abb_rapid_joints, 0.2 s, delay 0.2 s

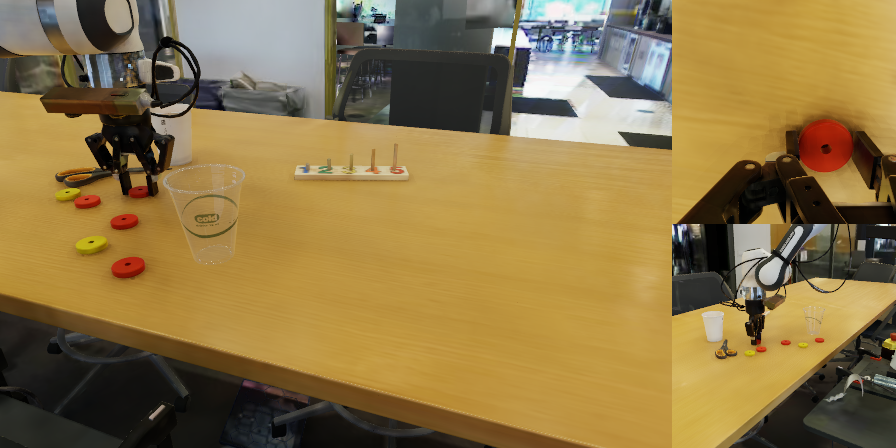R joints 21 24 1 -121 -1 145 5, 540 210 12, 0 0 -100, -29 96 0, 43. Camera -2 -365 299, 83 33 -44, 37 -93 1
MoveAbsJ [20.5,23.8,0.7,-121.2,-1.3,145.2,4.7], vmax, fine, tool0;
g_MoveTo 42.5;

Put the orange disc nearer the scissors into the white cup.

MoveAbsJ [20.5,22.2,0.8,-120.3,-1.2,142.7,4.7], vmax, fine, tool0;
g_MoveTo 35.9;
